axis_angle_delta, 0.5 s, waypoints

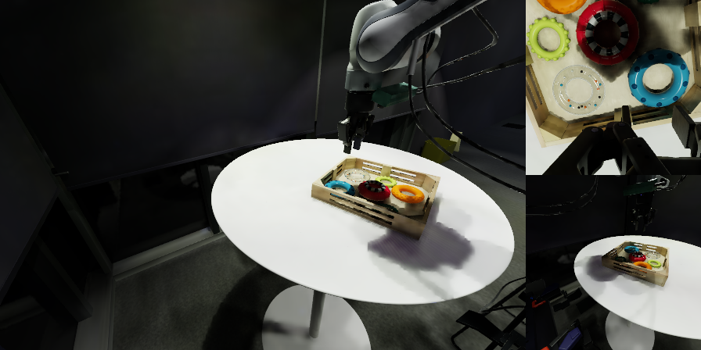R 675 26 154, 0 0 -100, -8 100 0, 45. Camera 279 552 403, 77 -42 -48, -49 -87 -4

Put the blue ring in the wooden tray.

position: -0.3 0.0 -0.5; rotation: 0.05 0.46 0.89 0.3
